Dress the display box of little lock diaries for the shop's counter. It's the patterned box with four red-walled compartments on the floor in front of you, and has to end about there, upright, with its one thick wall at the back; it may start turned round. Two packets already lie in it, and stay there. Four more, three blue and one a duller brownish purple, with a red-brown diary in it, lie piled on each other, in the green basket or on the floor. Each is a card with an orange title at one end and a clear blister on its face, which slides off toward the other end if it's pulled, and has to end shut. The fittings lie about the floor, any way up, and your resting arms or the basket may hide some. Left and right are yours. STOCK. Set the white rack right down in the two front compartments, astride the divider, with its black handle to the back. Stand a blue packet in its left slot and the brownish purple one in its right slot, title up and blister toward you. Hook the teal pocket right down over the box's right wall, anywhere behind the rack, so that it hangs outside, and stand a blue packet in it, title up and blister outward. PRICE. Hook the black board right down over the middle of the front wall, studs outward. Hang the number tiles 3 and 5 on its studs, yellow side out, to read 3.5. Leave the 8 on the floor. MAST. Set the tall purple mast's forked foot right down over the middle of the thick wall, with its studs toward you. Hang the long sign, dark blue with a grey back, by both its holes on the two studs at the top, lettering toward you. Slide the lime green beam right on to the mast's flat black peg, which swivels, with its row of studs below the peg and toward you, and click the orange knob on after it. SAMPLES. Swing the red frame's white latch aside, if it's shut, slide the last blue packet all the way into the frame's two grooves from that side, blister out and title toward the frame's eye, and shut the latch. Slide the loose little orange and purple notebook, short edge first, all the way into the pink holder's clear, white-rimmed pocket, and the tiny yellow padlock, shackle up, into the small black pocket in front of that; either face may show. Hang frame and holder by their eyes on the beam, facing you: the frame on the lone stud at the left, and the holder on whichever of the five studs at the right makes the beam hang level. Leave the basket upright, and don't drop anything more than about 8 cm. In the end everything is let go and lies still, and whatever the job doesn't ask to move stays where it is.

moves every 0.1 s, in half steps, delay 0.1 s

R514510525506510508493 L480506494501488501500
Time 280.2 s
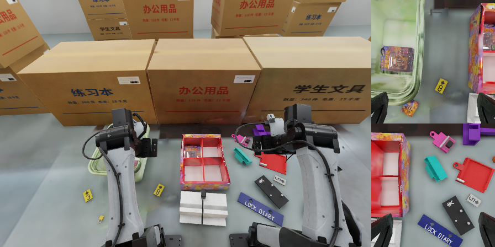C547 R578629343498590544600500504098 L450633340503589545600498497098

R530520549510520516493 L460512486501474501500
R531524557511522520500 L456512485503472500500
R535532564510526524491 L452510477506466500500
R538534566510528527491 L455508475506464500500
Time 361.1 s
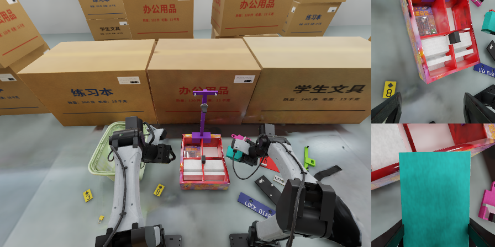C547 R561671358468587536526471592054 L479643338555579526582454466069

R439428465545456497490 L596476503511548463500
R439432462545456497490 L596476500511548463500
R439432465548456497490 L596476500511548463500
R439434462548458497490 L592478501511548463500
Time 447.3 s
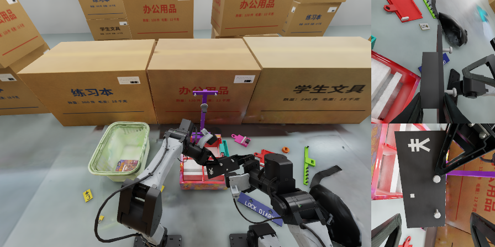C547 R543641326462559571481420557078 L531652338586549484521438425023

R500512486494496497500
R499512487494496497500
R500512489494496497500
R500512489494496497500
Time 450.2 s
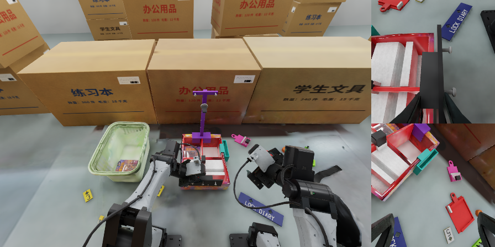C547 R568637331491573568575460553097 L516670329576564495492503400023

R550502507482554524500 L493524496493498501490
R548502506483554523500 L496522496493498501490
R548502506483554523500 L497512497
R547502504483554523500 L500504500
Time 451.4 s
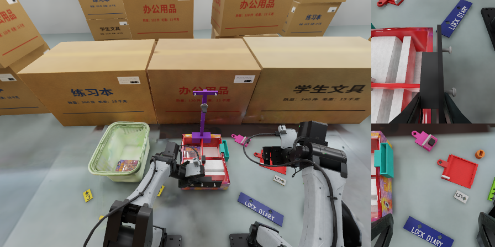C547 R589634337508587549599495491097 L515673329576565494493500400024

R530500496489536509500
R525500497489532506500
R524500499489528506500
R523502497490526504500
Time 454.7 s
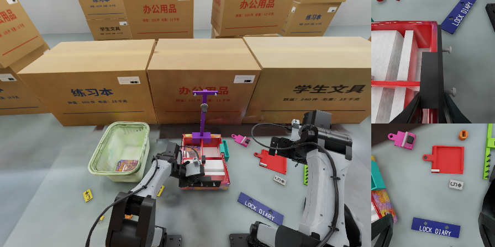C547 R596632337514591539594500466097 L515678331576565494493499400024

L501514504506502497490
L501514504506502497490
L500512503
L500514503
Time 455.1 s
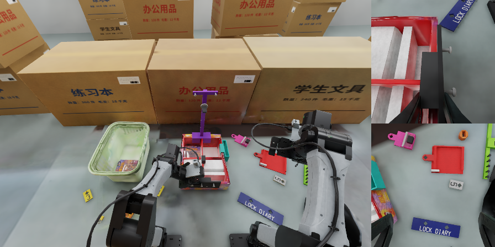C547 R596632337514591539594500466097 L515680331576565494493499400024

L501514504
L501514504
L500514503
L499514501503502497490
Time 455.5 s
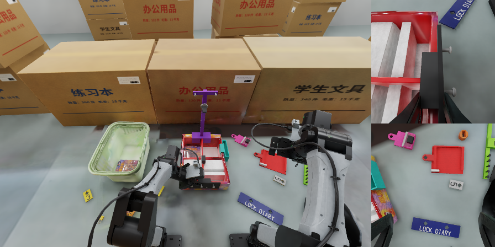C547 R596632337514591539594500466097 L515683331576565494493499400024

L500514500
L500510500
L500506500
L497506500
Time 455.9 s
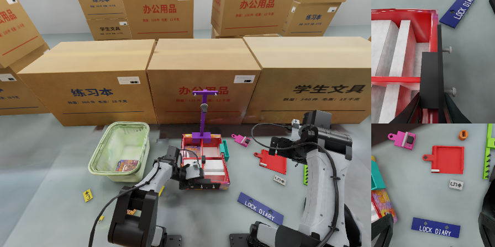C547 R596632337514591539594500466097 L515684331577564494493499400024

L497506500
L497506500
L497506500
L497506500
L497506500
L497506500
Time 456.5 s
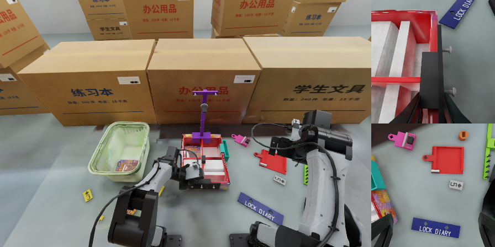C547 R596632337514591540594500466097 L515684331577563494492500400024

L500500500500500500490
hold
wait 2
L499502487492500500514
L497504475484500501511
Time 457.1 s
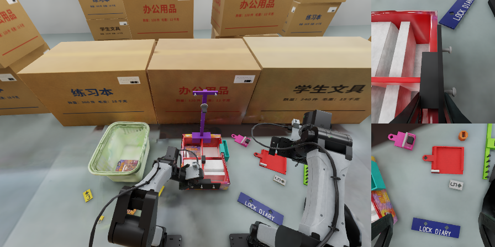C547 R596632337514591540594500466097 L515684331578563494492500400026

L480488477487500501508
L465466487492500500500
L459452501501500499500
L462442510508502497500
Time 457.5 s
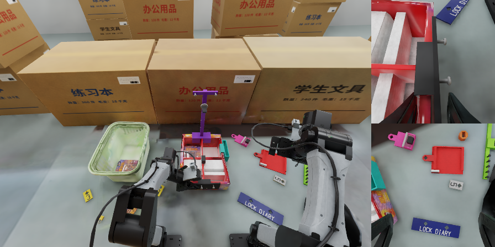C547 R596632337514591540594500466097 L510683330577564493494496400035

L477452506508504497500
L486460500506504497500
L496468496
L500470497
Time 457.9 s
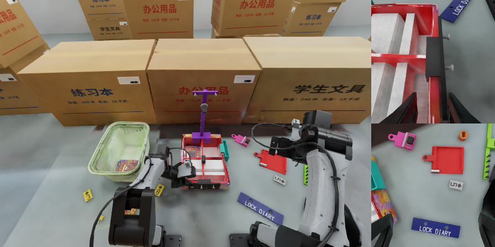C547 R596632337514591540594500466097 L506680331576564494493499400035

L503472500
L504472501
L503474503
L503474503
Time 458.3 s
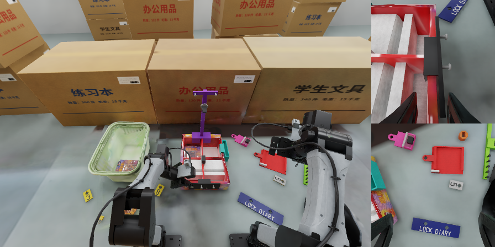C547 R596632337514591540594500466097 L506679331576564493492499400035

L504478501
L503484500
L503488497
L503490500
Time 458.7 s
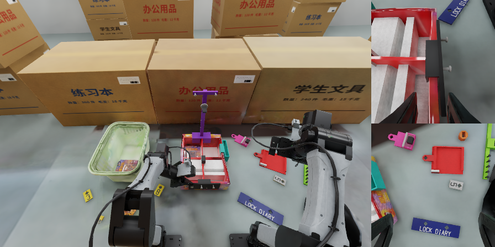C547 R596632337514591540594500466097 L506678331576564493492500400035

L503492500
L504494501
L501496501
hold
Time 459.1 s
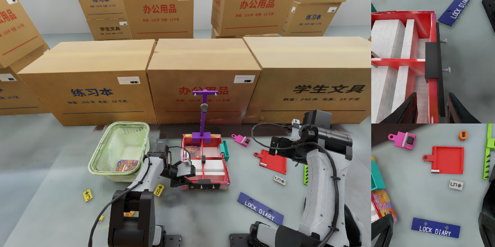C547 R596632337514591540594500466097 L506677331577564494492500400035

hold
hold
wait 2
L490488493487488499500
L479474484476476499500
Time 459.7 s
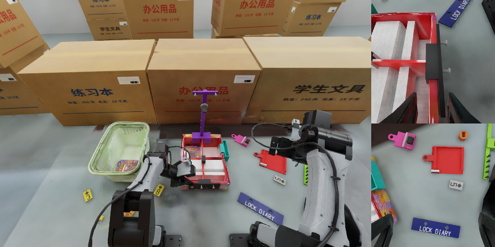C547 R596632337514591540594500466097 L506676331577563494493499400035

L467464476466466500500
L463462469460462500500
L462468462458460500505
L460474458455460500505
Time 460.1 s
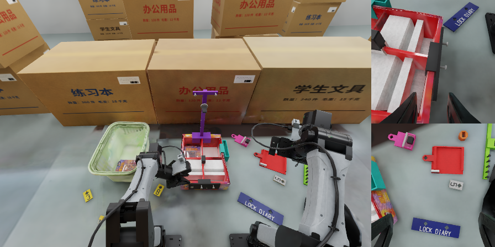C547 R596632337514591540594500466097 L499670329578562501512486402036

L459480456456458501505
L458484455458458503500
L455488458459456504500
L452494458460456506500
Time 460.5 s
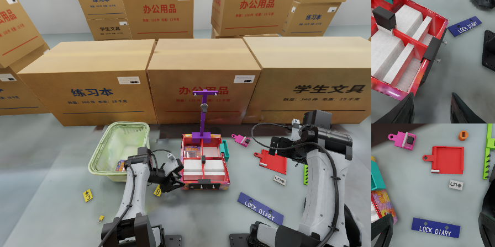C547 R596632337514591540594500466097 L491666324578561509534470411041

L450500459462456507500
L449504460465456507500
L452508460465456507506
L452510460466456506506
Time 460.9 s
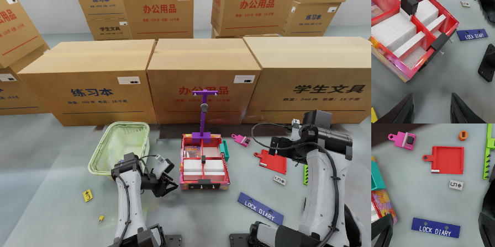C547 R596632337514591540594500466097 L482664320574564521555460427043

L452514460466456506505
L452516460467456504500
L453518462467456504500
L453518462469456503500
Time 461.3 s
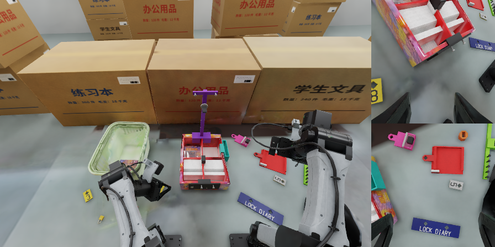C547 R596632337514591540594500466097 L473663316566567534572454448048

L453520462467456501500
L453520462469456500500
L450522462469456500505
L449520463470456501505
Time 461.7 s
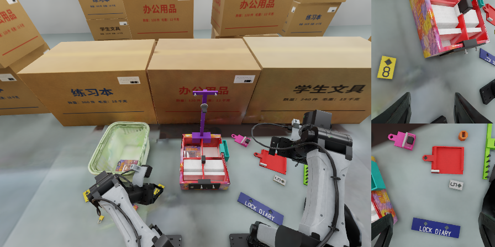C547 R596632337514591540594500466097 L464663312556570544583450474050

L446522463470456501500
L442522462470458501500
L433522462467458501500
L426524461465458501500
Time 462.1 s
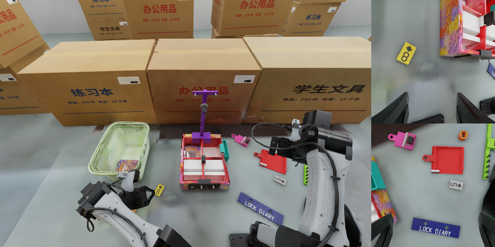C547 R596632337514591540594500466097 L454665307544575550586449501053

L419528459463462500506
L414530456462464501506
L426528463469472503500
L424530463467478504500
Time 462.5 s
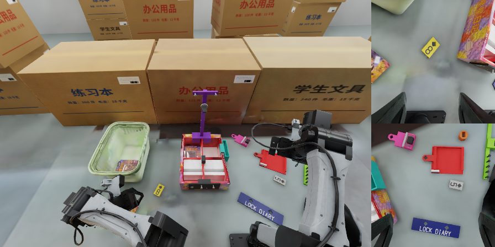C547 R596632337514591540594500466097 L442667301535580548582449526058

L421532463466480503500
L408534462465478501500
L404536463463482503500
L402538465463484503500
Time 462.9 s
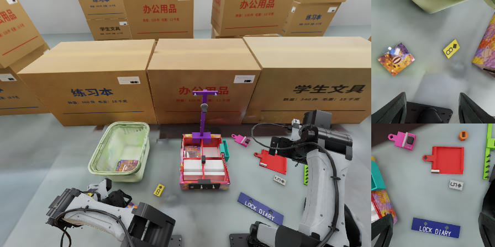C547 R596632337514591540594500466097 L430669297530586542578452541058

L402538468460488503500
L429532472469490503500
L429534475469494503500
L426534477466496503500
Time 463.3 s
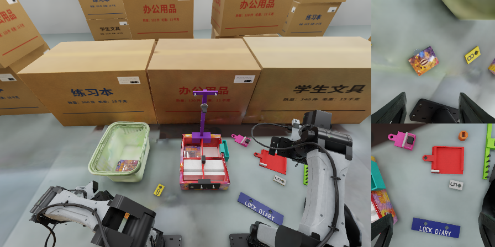C547 R596632337514591540594500466097 L418672295528590534575458551058

L409540480463496503500
L434536482469498503500
L436538487469500503500
L434536493466502503500
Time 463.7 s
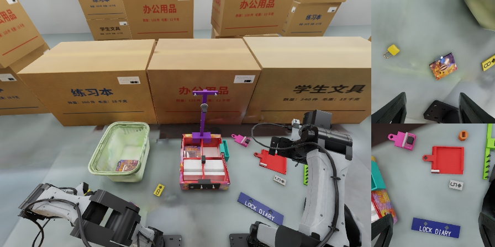C547 R596632337514591540594500466097 L407676294526593525574464557058

L415540500465502504500
L415548506463502503500
L418550511463504503500
L419548516463504506500
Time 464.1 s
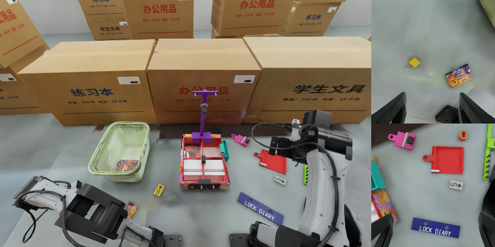C547 R596632337514591540594500466097 L393680297525596514575472560058

L425546524466504506500
L431546530469504506500
L438544534469504506500
L458540523472504503500
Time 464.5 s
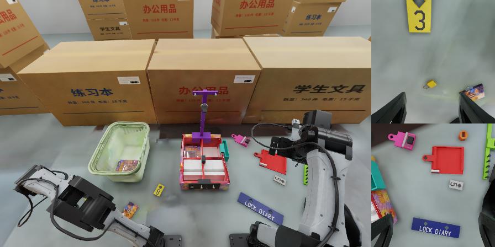C547 R596632337514591540594500466097 L380684304520598505577481561058

L469538520475504503500
L477534514476504501500
L476532516477504503500
L480534514479504501500
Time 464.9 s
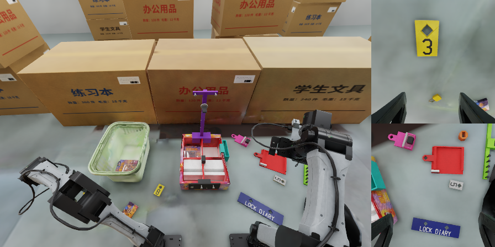C547 R596632337514591540594500466097 L374686310516599500579487560058

L486534509479504499500
L489532503479504499500
L492530500482502499500
L493530499482502499500
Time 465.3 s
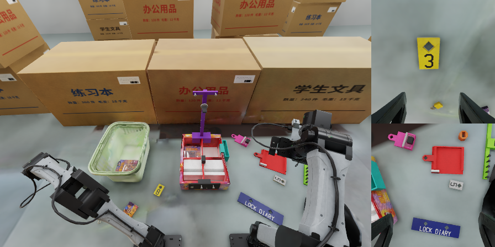C547 R596632337514591540594500466097 L372687314515599498579489560058

L493530501482504499500
L492532503482504499500
L496532499482504499500
L500530494482504499500
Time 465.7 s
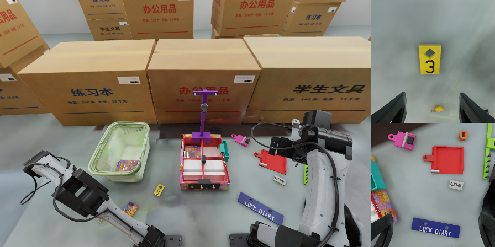C547 R596632337514591540594500466097 L370688316515599497579490560058

L501526490483504497500
L501526490483502497500
L501528490484502499500
L503528489483502497500
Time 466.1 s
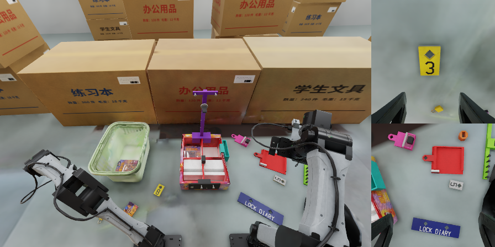C547 R596632337514591540594500466097 L370688316515599496579491560058

L501526490486504497500
L503520492489502497500
L501508493
L499498496
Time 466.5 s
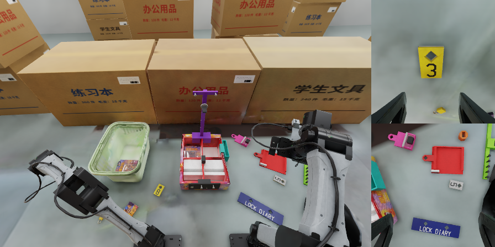C547 R596632337514591540594500466097 L370692314516598489580493560058

L501496499
L501496501
L501496501
L501496501
L501496501
L501496501
L500496503
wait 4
L499496501
hold
hold
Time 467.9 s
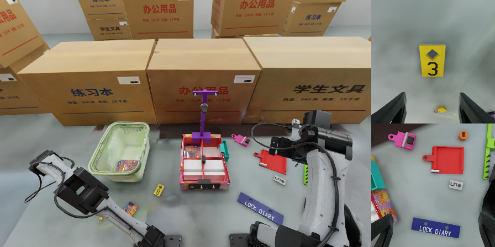C547 R596632337514591540594500466097 L370691314516598488580494560058

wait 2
L496522501503500503500
L494542503503500506500
L496548501503500506500
L493542501504500507495
L489528503506500508495
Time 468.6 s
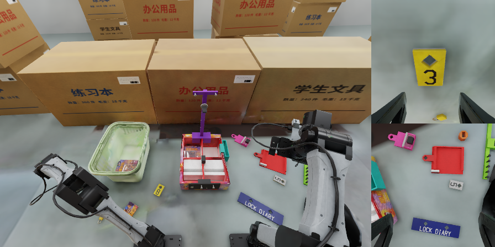C547 R596632337514591540594500466097 L372699313518598487580493560057

L492522503504500507500
L493516501504500507500
L494508500503498506500
L496506499
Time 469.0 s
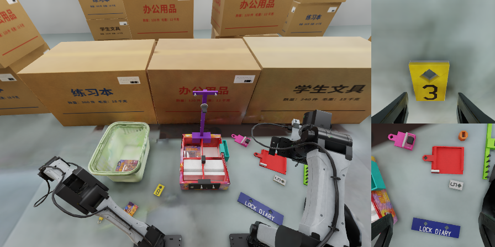C547 R596632337514591540594500466097 L372703313518598488580493560054

L496506499
L499510496
L500512494
L499510496
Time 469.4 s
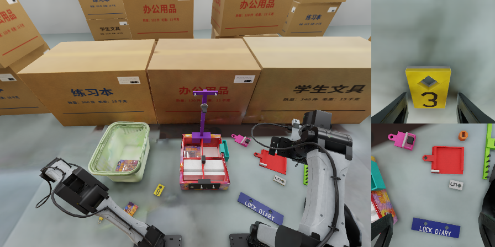C547 R596632337514591540594500466097 L372705313517598488580494560054

L499508496
L499508496
L499508496
L499508496
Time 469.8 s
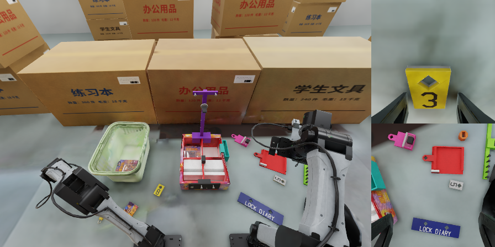C547 R596632337514591540594500466097 L372705313516598489580494560054

L499508496
L499508496
L499508496
L500508497
